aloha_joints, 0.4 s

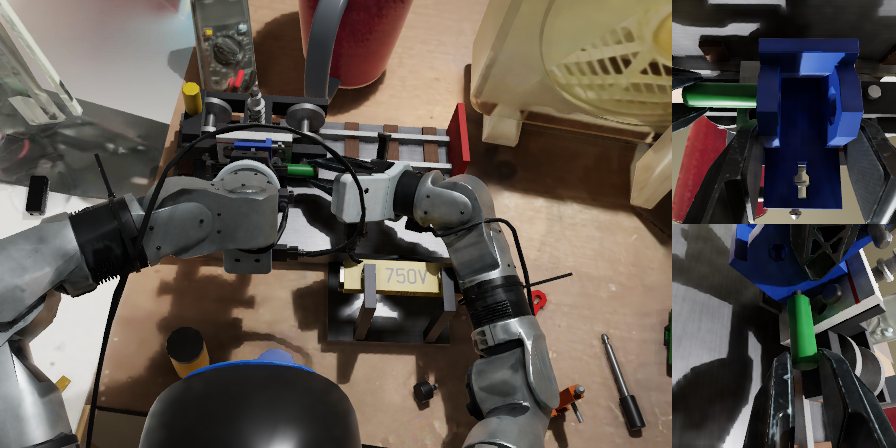R joints -51 -36 18 27 2 -21 55, 396 -55 79, 44 83 -34, 71 -9 70, 14. L joints -107 40 -83 3 36 -17 -70, 386 14 104, 71 -2 -70, 3 100 0, 39. Camera -3 -2 716, 46 -10 -88, -5 -99 9
[-1.863, 0.701, -1.453, 0.053, 0.624, -0.294, -1.228, 0.47, -0.885, -0.630, 0.312, 0.479, 0.032, -0.361, 0.957, 0.17]

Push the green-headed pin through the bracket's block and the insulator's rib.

[-1.864, 0.707, -1.454, 0.055, 0.622, -0.303, -1.221, 0.00, -0.980, -0.812, 0.664, 0.488, 0.270, -0.404, 0.766, 0.00]
